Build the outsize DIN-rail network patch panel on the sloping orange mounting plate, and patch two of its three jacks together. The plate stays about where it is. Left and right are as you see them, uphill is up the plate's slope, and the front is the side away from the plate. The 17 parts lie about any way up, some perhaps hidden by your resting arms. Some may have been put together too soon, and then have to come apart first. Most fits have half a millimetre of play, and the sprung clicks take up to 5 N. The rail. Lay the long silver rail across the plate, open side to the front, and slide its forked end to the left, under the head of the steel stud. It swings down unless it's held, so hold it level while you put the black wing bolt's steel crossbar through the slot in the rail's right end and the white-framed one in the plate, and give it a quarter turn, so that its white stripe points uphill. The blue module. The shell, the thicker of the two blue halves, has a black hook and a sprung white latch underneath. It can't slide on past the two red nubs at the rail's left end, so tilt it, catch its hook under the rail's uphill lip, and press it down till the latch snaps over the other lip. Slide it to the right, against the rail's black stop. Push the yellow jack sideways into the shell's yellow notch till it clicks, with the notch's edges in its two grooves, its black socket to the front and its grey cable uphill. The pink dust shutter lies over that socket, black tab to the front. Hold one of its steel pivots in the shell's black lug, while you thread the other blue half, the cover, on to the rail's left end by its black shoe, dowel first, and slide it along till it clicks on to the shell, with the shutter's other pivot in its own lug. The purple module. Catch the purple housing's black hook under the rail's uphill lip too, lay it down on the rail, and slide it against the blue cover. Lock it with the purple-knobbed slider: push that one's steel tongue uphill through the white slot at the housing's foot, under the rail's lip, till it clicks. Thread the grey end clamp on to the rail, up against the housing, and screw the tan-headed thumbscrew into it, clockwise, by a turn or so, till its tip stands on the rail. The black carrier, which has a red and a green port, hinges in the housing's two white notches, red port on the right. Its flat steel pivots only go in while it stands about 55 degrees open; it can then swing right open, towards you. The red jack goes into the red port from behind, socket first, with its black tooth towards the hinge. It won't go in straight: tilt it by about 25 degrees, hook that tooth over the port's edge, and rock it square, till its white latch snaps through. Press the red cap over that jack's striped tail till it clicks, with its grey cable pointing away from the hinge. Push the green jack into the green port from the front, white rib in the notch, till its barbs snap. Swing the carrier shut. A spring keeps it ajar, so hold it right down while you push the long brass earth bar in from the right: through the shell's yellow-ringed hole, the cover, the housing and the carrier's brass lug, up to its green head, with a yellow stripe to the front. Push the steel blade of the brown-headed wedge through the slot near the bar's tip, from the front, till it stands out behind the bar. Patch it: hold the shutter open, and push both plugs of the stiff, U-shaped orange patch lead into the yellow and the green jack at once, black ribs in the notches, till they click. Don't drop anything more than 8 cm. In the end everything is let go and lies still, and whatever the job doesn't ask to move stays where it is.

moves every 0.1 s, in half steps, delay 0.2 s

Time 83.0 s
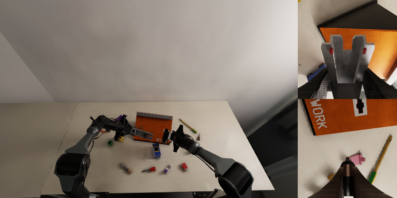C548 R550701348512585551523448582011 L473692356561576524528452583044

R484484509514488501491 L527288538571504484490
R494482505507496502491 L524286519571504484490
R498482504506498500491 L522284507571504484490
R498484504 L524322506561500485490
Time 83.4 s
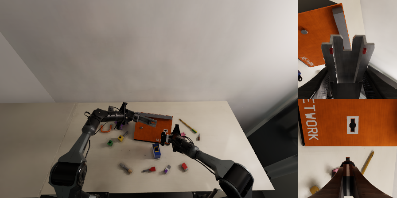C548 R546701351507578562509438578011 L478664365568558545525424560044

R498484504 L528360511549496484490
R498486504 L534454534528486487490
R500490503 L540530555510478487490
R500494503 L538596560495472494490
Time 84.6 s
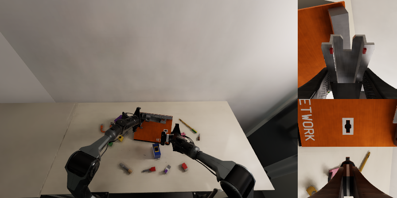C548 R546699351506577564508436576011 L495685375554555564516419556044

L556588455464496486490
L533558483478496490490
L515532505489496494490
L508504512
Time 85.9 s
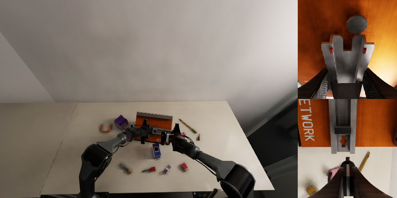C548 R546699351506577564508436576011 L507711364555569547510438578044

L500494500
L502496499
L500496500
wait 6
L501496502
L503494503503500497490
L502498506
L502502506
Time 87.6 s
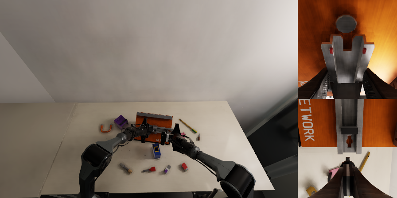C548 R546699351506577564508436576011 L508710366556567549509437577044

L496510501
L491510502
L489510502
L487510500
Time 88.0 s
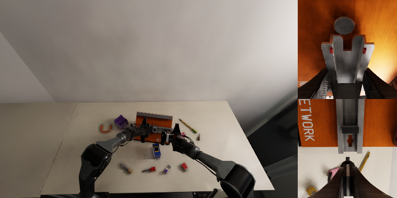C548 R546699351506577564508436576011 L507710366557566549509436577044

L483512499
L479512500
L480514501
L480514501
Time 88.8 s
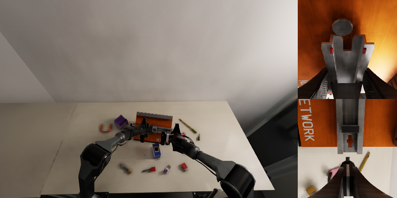C548 R546699351506577564508436576011 L507709366559566547510436576044

L483510504
L485508505
L488504505
L491504505
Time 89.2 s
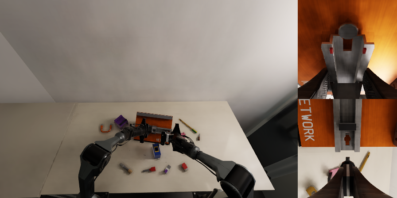C548 R546699351506577564508436576011 L506710365559566546510437577044

L493504504
L493504504
L493504504
L493504504
L493504504
L493504504
L493504504
L493504504
L493504504
L494502502
L494502502
L494502502
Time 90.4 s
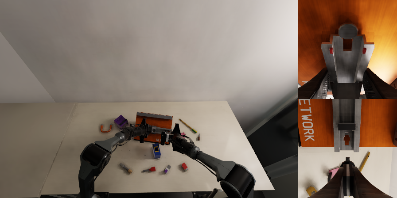C548 R546699351506577564508436576011 L506710365559566546510437577044

L494502502
L494502502
L494502502
L494502502
L494502502
L494502502
L494502502
L501502502
L507502499
L511500498
L519500497
L523500496500500503490
L525498495
L525498495
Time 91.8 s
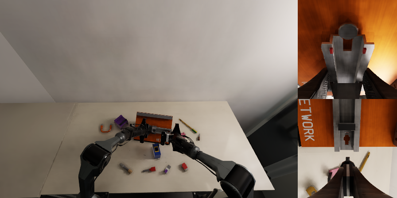C548 R546699351506577564508436576011 L506710365558567547510437577044

L523498493
L523498493
L523498493
L523498493
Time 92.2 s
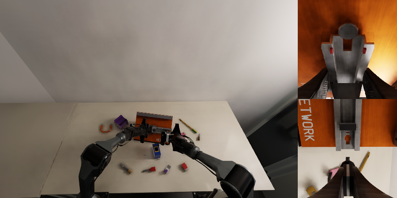C548 R546699351506577564508436576011 L506710366556568548509437577044

L523498493
L522498495
L520498493
L516498491
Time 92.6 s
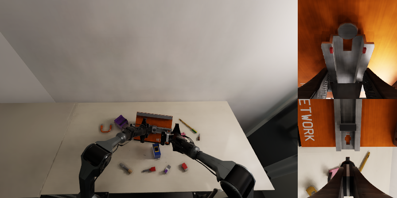C548 R546699351506577564508436576011 L506711366556568548510437577044

L512498492
L510498494
L509498495
L508498493
L506498495
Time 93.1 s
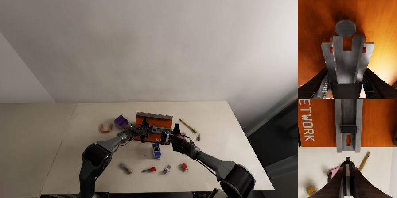C548 R546699351506577564508436576011 L507710366556568548510437577044

L506498495
L505498496
L503498497
hold
hold
hold
L498500501
L495500504499498498490
L495502504
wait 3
L494502502
L489502502
L486502502
L481502503
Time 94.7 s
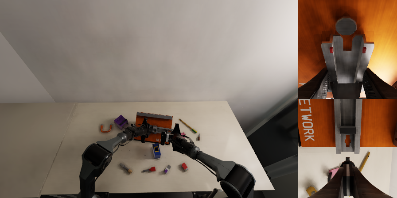C548 R546699351506577564508436576011 L508711366556568548510437577044

L479504503
L474504504
L474504504
L475504505
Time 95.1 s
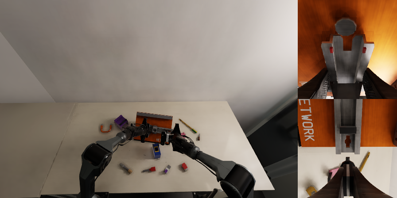C548 R546699351506577564508436576011 L507710366558567547511437577044

L475504505500494503490
L475504505500494503490
L475504505500494503490
L475504505500494503490
L481504506500494503490
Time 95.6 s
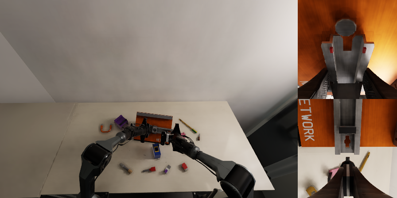C548 R546699351506577564508436576011 L507710366558567546511437577044

L487502503
L494500502
L496500501
hold
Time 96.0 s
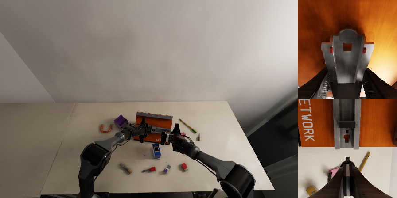C548 R546699351506577564508436576011 L505711366557568546510438578044

hold
hold
hold
hold
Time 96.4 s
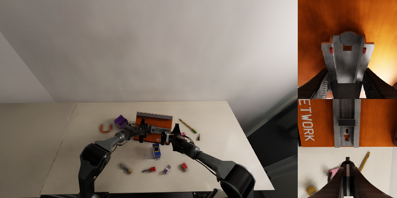C548 R546699351506577564508436576011 L504711366557568547510438578044

L496500501
L491498502
L489500502
L486500502499502498490
L483500502
L483500502
L487502500
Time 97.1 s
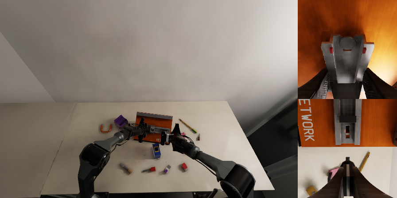C548 R546699351506577564508436576011 L503711366556568547509438578044

L493502498
hold
hold
hold
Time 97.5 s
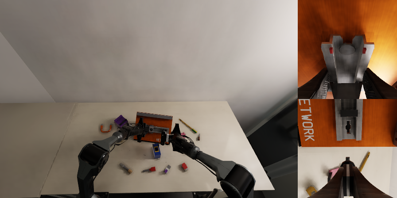C548 R546699351506577564508436576011 L501711367557568547509438578044

hold
R482502507
R465504514
R453512519500502500490
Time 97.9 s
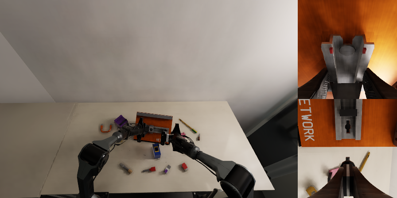C548 R546699351506577564508436576011 L501711367557568547509438578044

R459520517
R468522515
R475520511497504497490
R479516510
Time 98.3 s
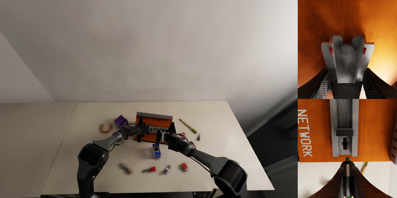C548 R538699354504576564509436576011 L501711367557568547510438578044

R484514509
R488514505
R495516507
R499518508
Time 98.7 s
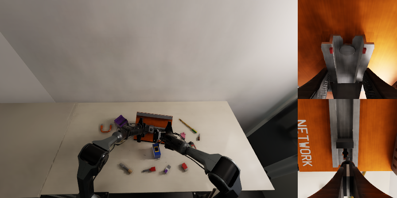C548 R535701356506577564509436576011 L501711367557568547510438578044

R499518511
R499514508
R500510506
R501508504
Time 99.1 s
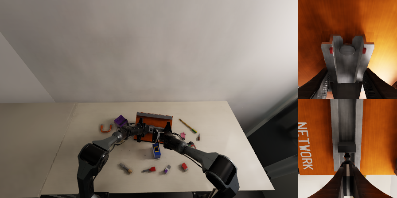C548 R534703357507577563508436577011 L501711367557568547510438578044

R501506504
R503506503
R503506503
R503506503
R501504502
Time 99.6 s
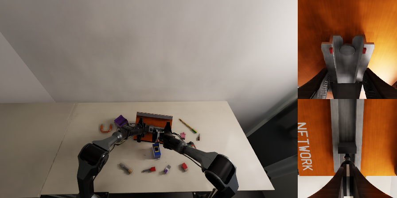C548 R534703357507577563508436576011 L501711367557568547510438578044

hold
hold
hold
hold
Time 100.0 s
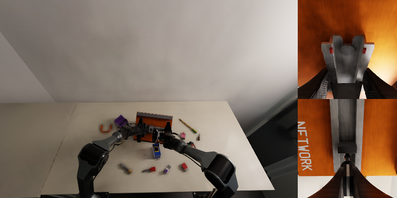C548 R534704357507577563509436577011 L501711367557568547510438578044

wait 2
R500504503
R501506504
R501508507
R501508507
R499508508
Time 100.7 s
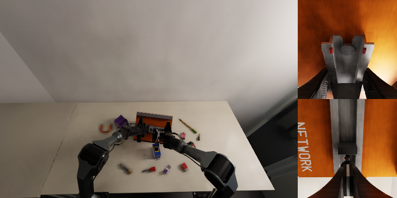C548 R534705358507577563509436577011 L501711367557568547510438578044

R499508508
R498506507
R500502506
R500500503
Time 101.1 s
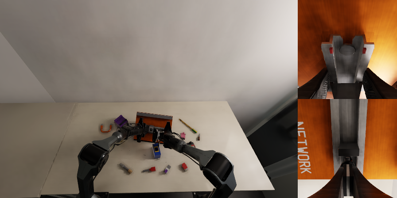C548 R535706359507577563509437577011 L501711367557568547510438578044

R500502503
R500502503
R503504503
R504506502
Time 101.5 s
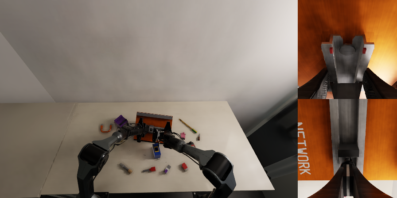C548 R535707359507577563509436577011 L501711367557568547510438578044

R504506499
R504506499
R504506499
R504508502
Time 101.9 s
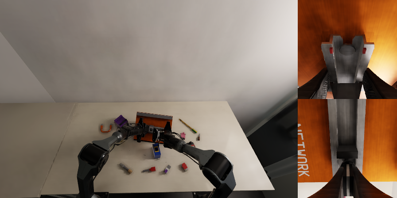C548 R534707360506577564509436576011 L501711367557568547510438578044

R504510505
R505508503
R504504502
R504502499
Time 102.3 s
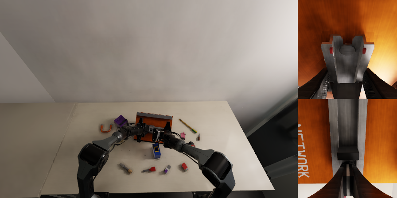C548 R534707360506577564509436576011 L501711367557568547510438578044

R504502499
R504502499
R504502499
R503502500
hold
R501502502
R500502506
R499506508
R501510510
R501508507
R501504504
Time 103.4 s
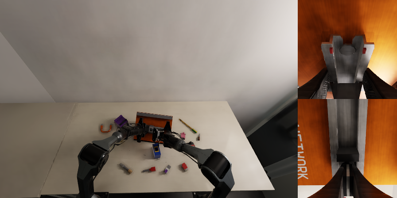C548 R534708361506577563509436577011 L501711367557568547510438578044

hold
hold
R501502502502518514490
R501502502503536529490
R501502502505548540490
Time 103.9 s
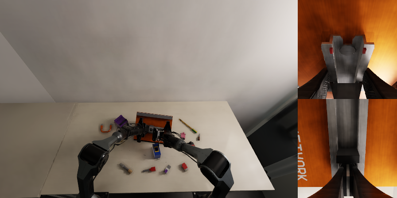C548 R534709361506577563510436576011 L501711367557568547510438578044

R500502500505554546490
R498502501507570560490
R500500500509586574490
R500500500509582572490
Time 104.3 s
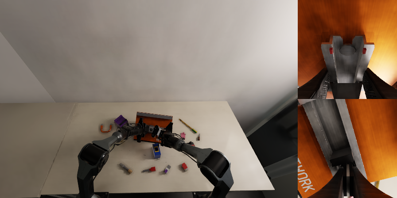C548 R534709361506577564543440568011 L501711367557568547510438578044

R500502500507570560490
R499502498506558550490
R499502498505554546490
R499502498507568560490
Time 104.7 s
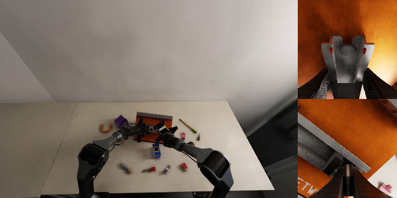C548 R534709361507576564585461536011 L501711367557568547510438578044

R497502497509584572490
R496502498507562554490
R497502497503534529490
R496502498502508509490
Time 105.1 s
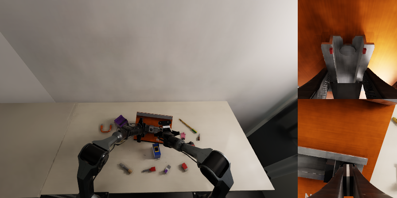C548 R534709362508576565600492498011 L501711367557568547510438578044

R496502498
R496502498
R496502498
R496502498
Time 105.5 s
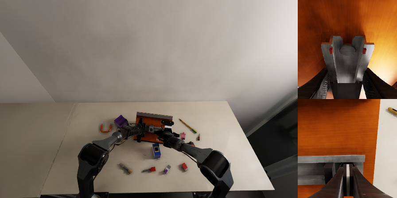C548 R534709362508576565599501487011 L501711367557568547510438578044

hold
hold
R499502498499498498514 L500498500500500500517
R499502498499498498514 L500498500500500500517
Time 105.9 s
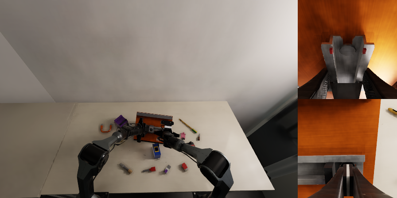C548 R534709362508575565599500488011 L501711367557568547510438578044

R499502498499498498511 L500500500500500500515
R497496500 L510496497
R497494500 L515496495
R497494500 L513496497
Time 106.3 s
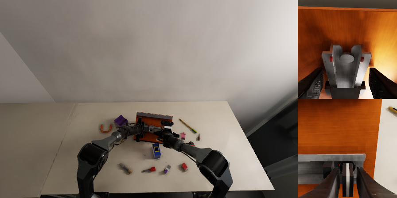C548 R534710361509576565599499488023 L499711368556568548509438578059

R497494500 L510496497
R497494500 L510496497
R497494500 L509496498
R498494501 L506496500
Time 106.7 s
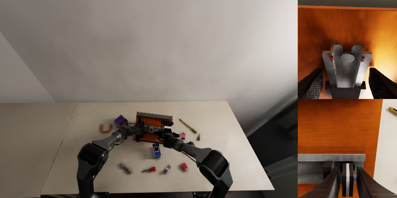C548 R534710361509576565599498489023 L499711367556568547509438578059

R500494500 L503496500
R498494501 L501496502
R498494501 L503496500
L503498500
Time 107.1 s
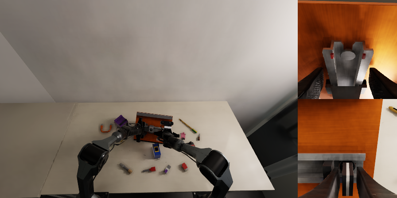C548 R534710361508576564599498489023 L500711367556568547509438578059

hold
hold
hold
hold
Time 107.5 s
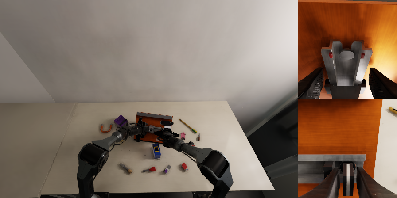C548 R534710361508576565599499489023 L500711367556568547509438578059

L502500499500502500518
L503500497500502500518
L515500495500502500510
L525500492
L522500495
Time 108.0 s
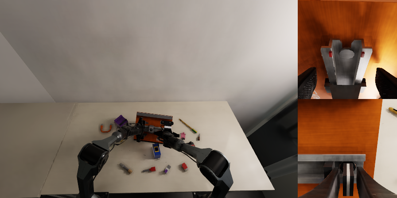C548 R534710361508576565599499489023 L500711367556568547509438578076

L519502497
L513504500
L511506501
L504508502
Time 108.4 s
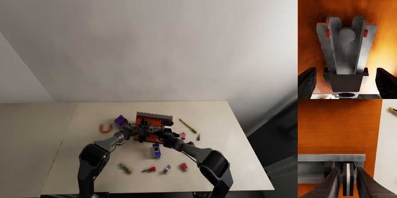C548 R534710361508576565599499489023 L505710365559567546511438578077

L503508503
L504508505498498504500
L508508503
L507510502
